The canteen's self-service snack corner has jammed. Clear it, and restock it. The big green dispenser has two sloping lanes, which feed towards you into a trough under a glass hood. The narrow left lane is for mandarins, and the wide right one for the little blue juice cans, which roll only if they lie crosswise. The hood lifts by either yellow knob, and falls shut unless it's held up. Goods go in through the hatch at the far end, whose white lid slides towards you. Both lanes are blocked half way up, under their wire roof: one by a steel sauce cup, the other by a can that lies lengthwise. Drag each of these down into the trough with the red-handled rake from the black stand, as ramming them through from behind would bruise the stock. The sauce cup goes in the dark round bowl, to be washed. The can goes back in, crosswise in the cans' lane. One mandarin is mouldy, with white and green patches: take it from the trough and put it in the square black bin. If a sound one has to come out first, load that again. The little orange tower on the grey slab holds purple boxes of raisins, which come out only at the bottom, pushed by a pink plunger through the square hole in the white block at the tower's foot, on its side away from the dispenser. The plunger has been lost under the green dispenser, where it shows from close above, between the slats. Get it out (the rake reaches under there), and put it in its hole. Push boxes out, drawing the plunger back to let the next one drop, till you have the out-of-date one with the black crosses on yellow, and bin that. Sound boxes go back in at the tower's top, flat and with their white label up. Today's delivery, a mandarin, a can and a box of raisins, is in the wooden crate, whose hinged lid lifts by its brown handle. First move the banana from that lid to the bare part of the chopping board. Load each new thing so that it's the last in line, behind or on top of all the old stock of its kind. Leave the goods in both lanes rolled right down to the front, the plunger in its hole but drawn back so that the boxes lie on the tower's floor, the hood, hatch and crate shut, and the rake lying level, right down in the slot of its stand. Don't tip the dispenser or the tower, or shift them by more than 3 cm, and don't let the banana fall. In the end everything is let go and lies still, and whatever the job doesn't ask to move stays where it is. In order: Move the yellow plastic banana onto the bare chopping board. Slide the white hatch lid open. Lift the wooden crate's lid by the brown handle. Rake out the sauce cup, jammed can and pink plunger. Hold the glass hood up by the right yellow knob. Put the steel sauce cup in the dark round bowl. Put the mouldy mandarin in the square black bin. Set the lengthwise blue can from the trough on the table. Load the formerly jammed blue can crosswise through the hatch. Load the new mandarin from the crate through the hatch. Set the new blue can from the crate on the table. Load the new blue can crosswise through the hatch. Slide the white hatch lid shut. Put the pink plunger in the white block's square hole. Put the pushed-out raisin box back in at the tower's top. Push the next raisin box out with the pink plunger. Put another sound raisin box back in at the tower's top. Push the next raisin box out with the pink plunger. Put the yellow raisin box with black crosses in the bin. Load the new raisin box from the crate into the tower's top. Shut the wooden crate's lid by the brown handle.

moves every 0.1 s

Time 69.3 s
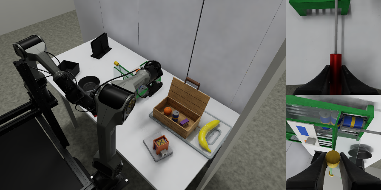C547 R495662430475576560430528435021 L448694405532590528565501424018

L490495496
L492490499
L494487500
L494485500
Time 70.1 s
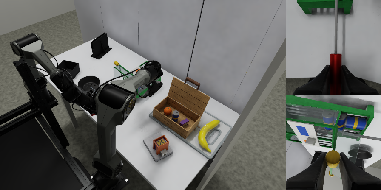C547 R495662430475576560430528435021 L446691405531591529567501426018

L500495498
L499495498
L499496498
L499496498
L499496498
L499496498
L499496498
L500497499
L500498499
hold
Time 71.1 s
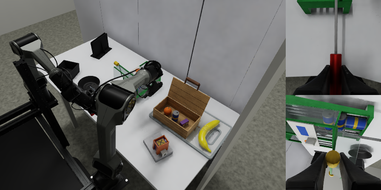C547 R495662430475576560430528435021 L446690404531591528567500426018

hold
L495500505
L490501510
L482504521
L476508529
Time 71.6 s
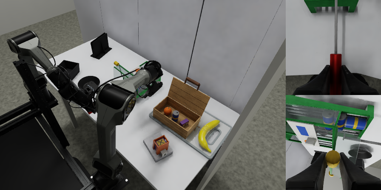C547 R495662430475576560430528435021 L441690408531591528567500425018

L483507523
L495506524
L505505526
L516505529
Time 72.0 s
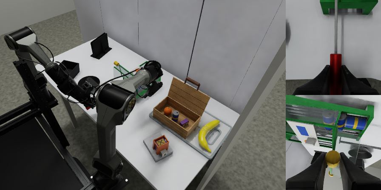C547 R495662430475576560430528435021 L439691416530591528568500427018

L524504530
L528502528501502498490
L531502526
L527502520
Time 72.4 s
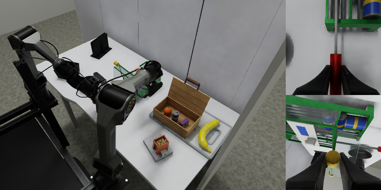C547 R495662430475576560430528435021 L446691426531591529569500427018

L522502515
L513503508
L508503503
L506505501
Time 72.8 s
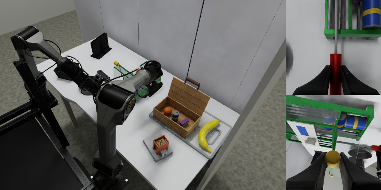C547 R495662430475576560430528435021 L449691428531591529568501427018

L505508500
L505512500
L504516500
L503516501
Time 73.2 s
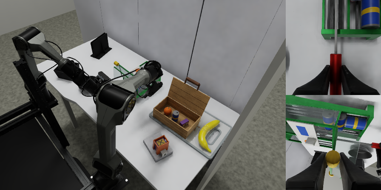C547 R495662430475576560430528435021 L450693428532590529567500426018

L501515502
L500511502
L500508502
L496507498
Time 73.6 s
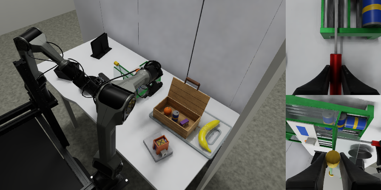C547 R495662430475576560430528435021 L450695428532590529567500426018

L492508494
L485508488
L480507482
L477505479
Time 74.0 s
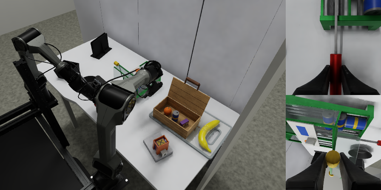C547 R495662430475576560430528435021 L445696423532590528567500426018

L477504479499500500490
L475504481
L474504483500501501490
L471505486500503501490
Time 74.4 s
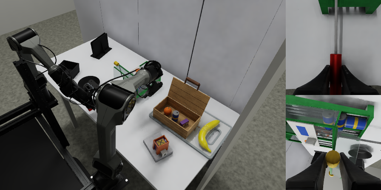C547 R495662430475576560430528435021 L438697416533590527566499425018

L470505489500505502490
L468505492500506501490
L468505493500507501490
L473505494500506501490
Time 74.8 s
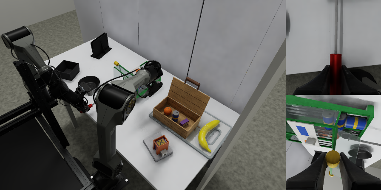C547 R495662430475576560430528435021 L428697413533591526561500421018

L479505495500505500490
L490503497
L497501499
L502496500499499500490
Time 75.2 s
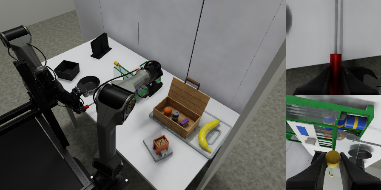C547 R495662430475576560430528435021 L425697412534591525559500419018

L505492501
L506487502500498500490
L505483502
L503485503
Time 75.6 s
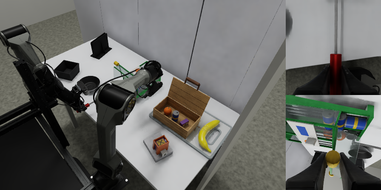C547 R495662430475576560430528435021 L427693411535591524559499420018

L501488504
L500494504
L500498503
L500500503
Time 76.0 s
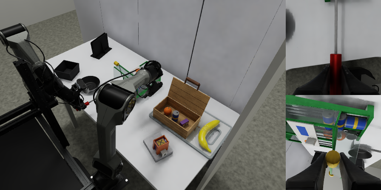C547 R495662430475576560430528435021 L427691412534591524560499420018

L501500503
L501500503
L501500502
L501500502
L500500502
L500501503
L500501502
L500501502
L500501502
L501501503
L495502496500498501490
L489503488499499502490
L482511480498499503490
L479516477498499503490
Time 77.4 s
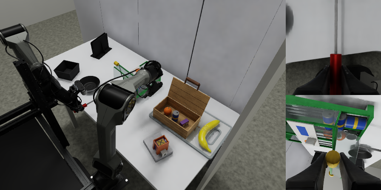C547 R495662430475576560430528435021 L423691408533591523560499420018

L479519479498499503490
L485523488498500503490
L490525495498501504490
L494524499499501503490
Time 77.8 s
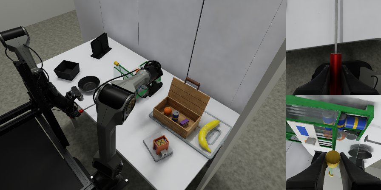C547 R495662430475576560430528435021 L419697404531593521560499420018

L495521500
L496518501499500502490
L497516502
L498513502
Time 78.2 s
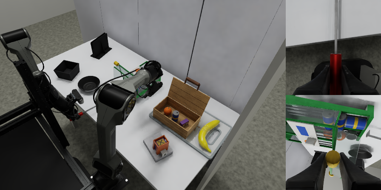C547 R495662430475576560430528435021 L418701403529594520560498420018

L499513503500501502490
L500513505
L500512505
L499510505
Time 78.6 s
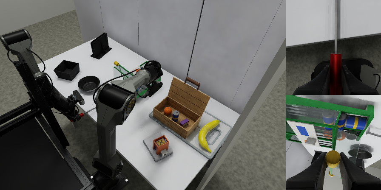C547 R495662430475576560430528435021 L419703403529594519560498420018

L499508504
L499506503
L499506503
L498506503
L498506503
L499506503
L499506503
L498506503
L499505503
L499505503
L499505503
L499505503
L498505503
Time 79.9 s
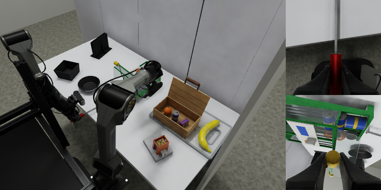C547 R495662430475576560430528435021 L419704404528594519559499419018

L498505503
L499504502
L499503501
L499502501
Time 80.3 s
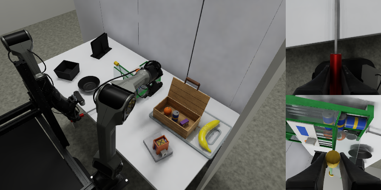C547 R495662430475576560430528435021 L418704404528594520559499419018

L499502501
L499502501
L499502501
L499502501
L499502501
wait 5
L506499502
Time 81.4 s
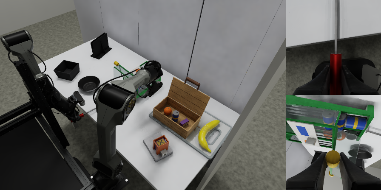C547 R495662430475576560430528435021 L418705404528594520559499419018

L511499503500498500490
L523499506500495500490
L534498507499493500490
L539497512499494500490
